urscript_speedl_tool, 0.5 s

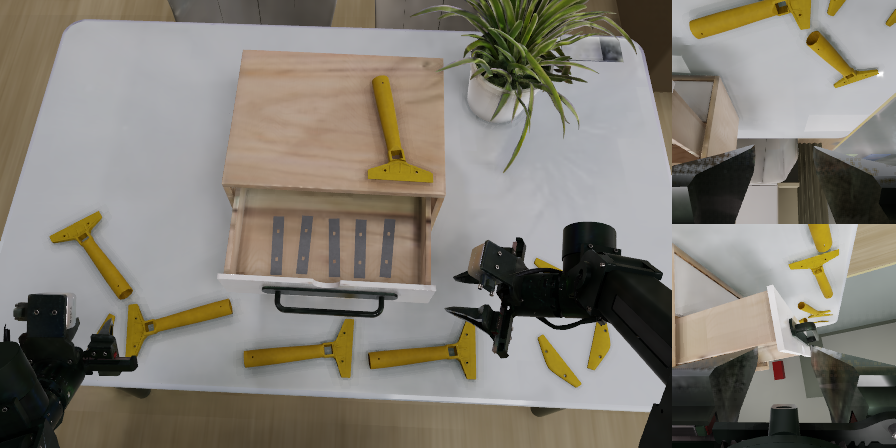R 171 767 216, -79 58 18, -32 -15 -93, 49. L -331 734 162, 1 67 74, -100 -1 2, 44. Camera 969, 0 92 39, 100 1 0

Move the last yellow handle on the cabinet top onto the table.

speedl(in_tool([-0.198, -0.147, 0.009, 0.99, 0.05, 0.62]), a=5) # right
rq_move(106) # right
speedl(in_tool([0.000, 0.000, 0.000, 0.00, 0.00, 0.00]), a=5) # left
rq_move(122) # left
